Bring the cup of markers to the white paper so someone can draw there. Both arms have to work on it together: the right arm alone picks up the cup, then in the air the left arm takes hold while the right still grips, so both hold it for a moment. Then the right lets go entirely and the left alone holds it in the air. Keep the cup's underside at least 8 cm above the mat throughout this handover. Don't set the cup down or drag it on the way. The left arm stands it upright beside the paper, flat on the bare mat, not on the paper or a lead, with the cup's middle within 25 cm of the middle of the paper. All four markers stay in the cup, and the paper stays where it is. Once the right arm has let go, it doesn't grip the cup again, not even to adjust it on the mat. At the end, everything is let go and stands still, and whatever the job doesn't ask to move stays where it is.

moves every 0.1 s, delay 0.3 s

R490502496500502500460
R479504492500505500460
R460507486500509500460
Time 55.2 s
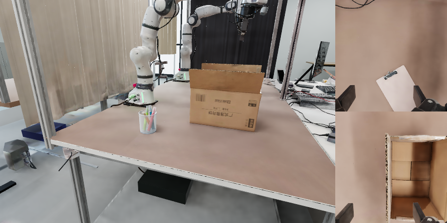C520 R600496532493600505465502406088e497446574 L683475776509599495470498405088e573437831

R444508481500513500460
R426510478500517500470
R415511477500520499479
R408514478500522499489
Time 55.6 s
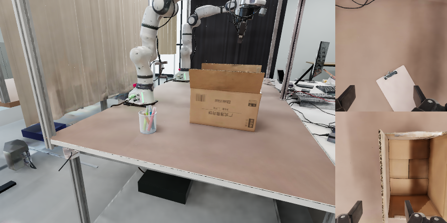C520 R596498529492600505461502408062e494444575 L683475776509599495470498405088e573437831

R405516480500522498500
R405517482500522498500
R407518483500522498500
R408518482499522499500
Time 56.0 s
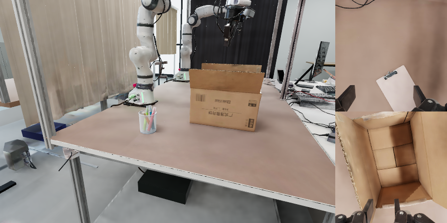C520 R573501518492599506445501417036e479438579 L683475776509599495470498405088e573437831

R410518480499522499500
R411518479498522499500
R412518478498522499500
R412517477498522500500
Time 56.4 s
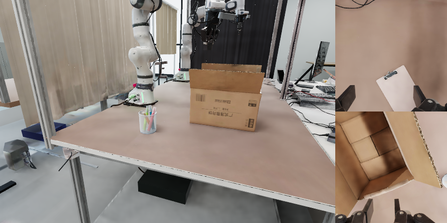C520 R546506509493599509428502430036e464435585 L683475776509599495470498405088e573437831

R413517477498522500500
R415516476498521500500
R416516476498521500500
R417518474498521500500
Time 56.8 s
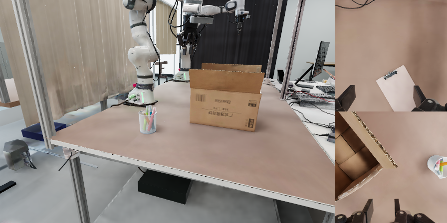C520 R520512500495599510415501447036e454434590 L683475776509599495470498405088e573437831

R418519473498521500500
R424529471498519500500
R430538468499517501500
R442553466499513501500
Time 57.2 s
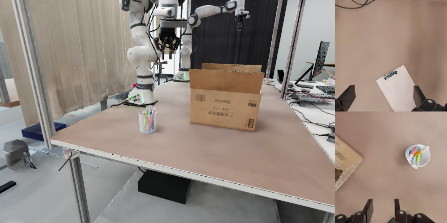C520 R493517491497599511406501467036e448435593 L683475776509599495470498405088e573437831

R452565462500510502500
R465574462500505502500
R476579462
R485572467
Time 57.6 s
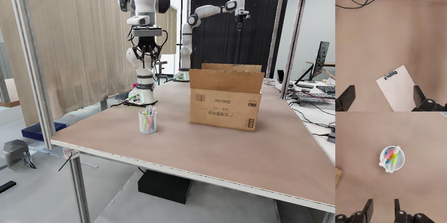C520 R472528482500600510401502484036e448435590 L683475776509599495470498405088e573437831

R489564470
R492547476
R493533480
R495515485
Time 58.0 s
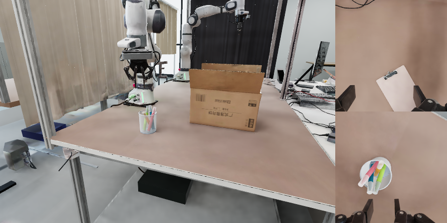C520 R465551473499600510401500488036e456436577 L683475776509599495470498405088e573437831

R496503488
R497497490
R498495492
R498495493
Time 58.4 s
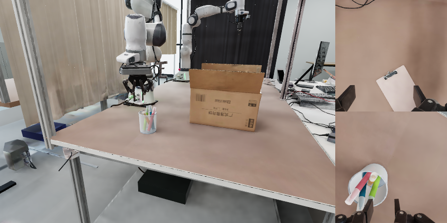C520 R464562469497599511401499488036e462438567 L683475776509599495470498405088e573437831

R498497495
R498499497
hold
hold
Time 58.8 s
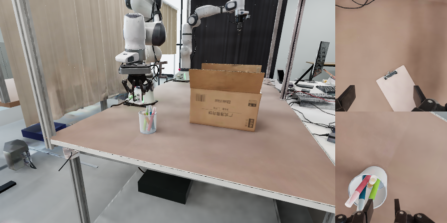C520 R463561467498600510401500488036e463438567 L683475776509599495470498405088e573437831

hold
hold
hold
R501499502
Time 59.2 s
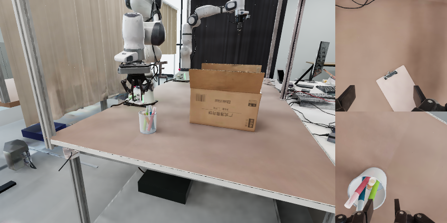C520 R463561467499600510401500487036e463438566 L683475776509599495470498405088e573437831

R501499502
R501499502
R501499501
R501499501
hold
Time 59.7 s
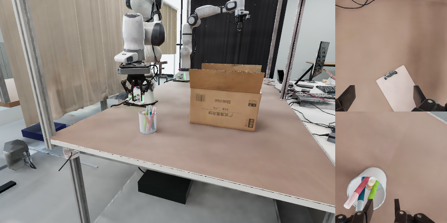C520 R463562467499599510401500487036e463438566 L683475776509599495470498405088e573437831

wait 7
R502510504500501500500
R503521508500502500500
R503533510
R502541509
R501536505
R499533502
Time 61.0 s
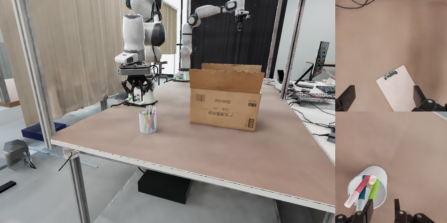C520 R463563468499599511401501488036e463439566 L683475776509599495470498405088e573437831

R499529500
R498526499
R498523500
R498520500
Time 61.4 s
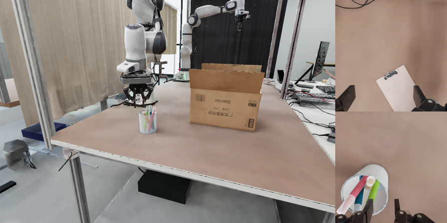C520 R464572470499599512401500489036e465440563 L683475776509599495470498405088e573437831

R498517499
R497516499
R497516499
R497517500
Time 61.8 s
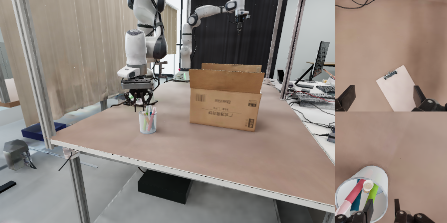C520 R464577471499599512401500489036e467441560 L683475776509599495470498405088e573437831

R497516500
R497513500498500500488
R496510499498500500488
R496507499498500500490
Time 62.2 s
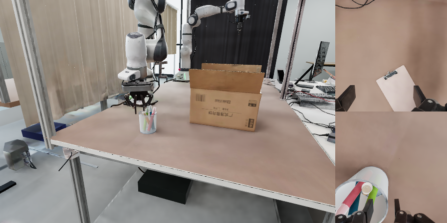C520 R464580471499599512401500489036e468442559 L683475776509599495470498405088e573437831

R496506498
R496506498
R496506499
R497505500
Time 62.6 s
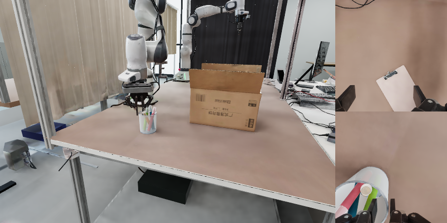C520 R464581471499599512401500490024e469442558 L683475776509599495470498405088e573437831

R499503501
hold
hold
R501499500500500500476
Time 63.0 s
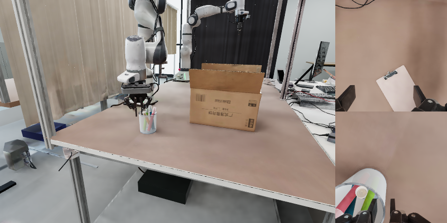C520 R463583471499599511401500490024e469442557 L683475776509599495470498405088e573437831

R500499500500500500476
R500499500500500500479
R500499500500500500488
R500499500500501500492
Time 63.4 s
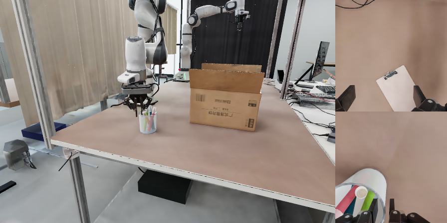C520 R463583471499599510401500489017e469442557 L683475776509599495470498405088e573437831

R500499500500501500492
R500499500500501500492
hold
hold
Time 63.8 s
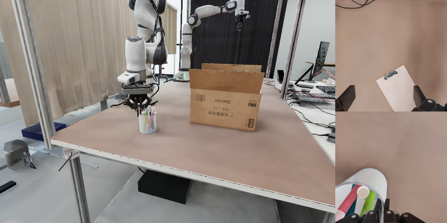C520 R463583471499599510401500489008e469442558 L683475776509599495470498405088e573437831

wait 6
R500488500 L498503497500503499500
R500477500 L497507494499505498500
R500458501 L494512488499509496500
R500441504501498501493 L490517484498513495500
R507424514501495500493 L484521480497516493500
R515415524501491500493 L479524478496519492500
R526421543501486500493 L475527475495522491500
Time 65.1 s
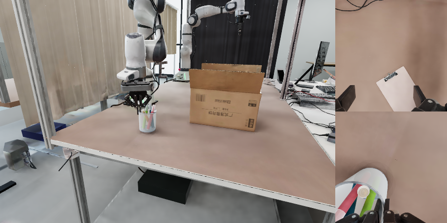C520 R463578470499600510400500491008e467441561 L683477774511599494466499406088e572437831

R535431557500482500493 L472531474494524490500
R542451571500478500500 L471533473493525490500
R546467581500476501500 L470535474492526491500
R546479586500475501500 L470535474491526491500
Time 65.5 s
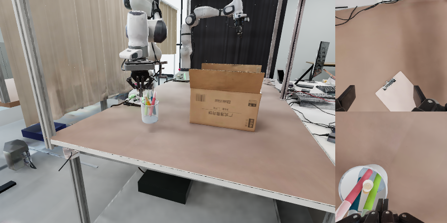C520 R467556475499599511402501482002e457436575 L681484766517598489449499414088e566435832

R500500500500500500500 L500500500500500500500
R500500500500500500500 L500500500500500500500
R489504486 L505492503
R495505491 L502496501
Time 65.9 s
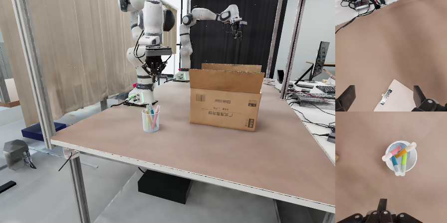C520 R482544495498599510407502463000e447435593 L675494757520595478430498429088e559434834

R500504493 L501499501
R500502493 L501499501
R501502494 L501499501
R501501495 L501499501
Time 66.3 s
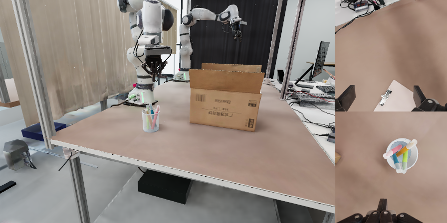C520 R480544495499599511406503465000e445435595 L676493757520595477430498429088e559434835

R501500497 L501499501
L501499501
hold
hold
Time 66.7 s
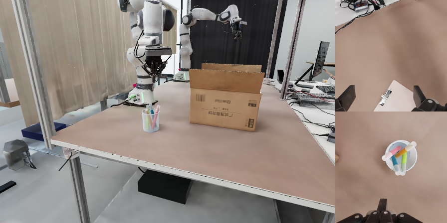C520 R480545493498599511407502465000e446435593 L676493757520595477430498429088e559434835

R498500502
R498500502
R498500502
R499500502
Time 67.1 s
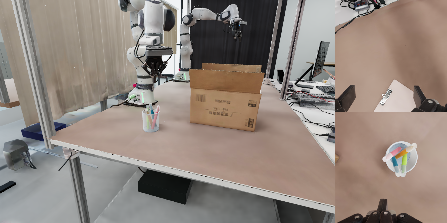C520 R481545493497599511407501463000e447435592 L676493757520595478430498429088e559434834

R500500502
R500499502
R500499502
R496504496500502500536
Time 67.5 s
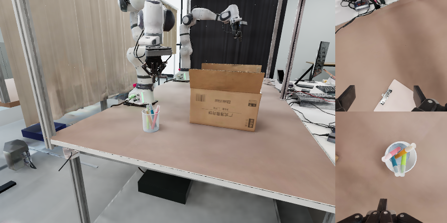C520 R480545492497599511407501464000e447435592 L676493757520596478430498428088e560434834

R492508491500504500536
R486516480500508500534
R482523471499510500524
R478530462500513501515
R476534457501515501506
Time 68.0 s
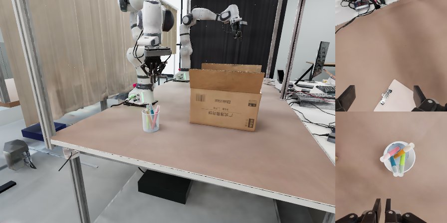C520 R479545492498599511406502465016e447435591 L676493757520596478430498428088e560434834

R477532457501515502500
R479530459501514502500
R484524466501510501500
R488519472501508501500
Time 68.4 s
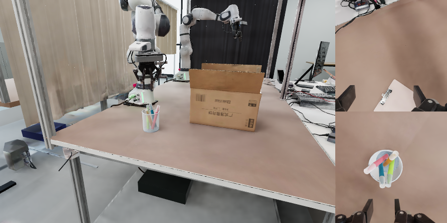C520 R472552484499600510403502476036e451435585 L676493757520596478430498428088e560434834

R493512481501505500500
R496508487500504500500
R499505491
R500503493
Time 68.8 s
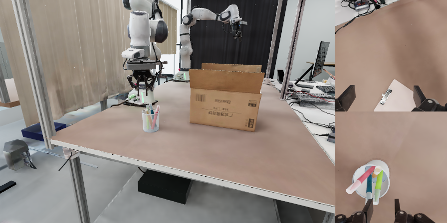C520 R467559476498599510401500485036e457436575 L676493757520596478430498428088e560434834

R500503494
R500503494
R499503495
R500503496
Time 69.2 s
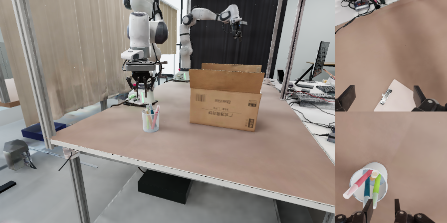C520 R467559474498599510401499486036e459436573 L676493757520596478430498428088e560434834

R501502498
R502501499
hold
hold
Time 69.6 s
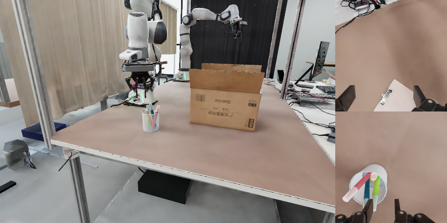C520 R466560473499599510401500488036e459437572 L676493757520596478430498428088e560434834

hold
hold
hold
hold
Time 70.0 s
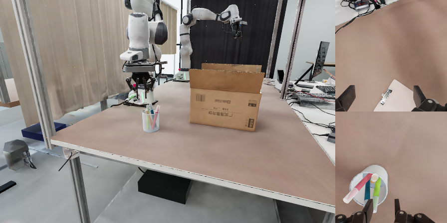C520 R467560473499599510401500488036e460437571 L676493757520596478430498428088e560434834

hold
R500511502
R500523503501499499500
R500536505
R498543506
R498537506
R498532505
R499526504
R499522504
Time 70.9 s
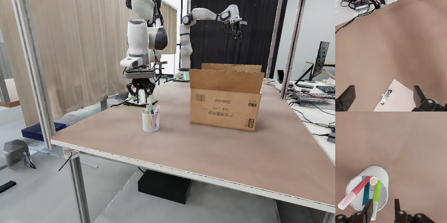C520 R467568473500599511401501487036e463438568 L676493757520596478430498428088e560434834

R499520505
R499516505
R499514504
R499513504
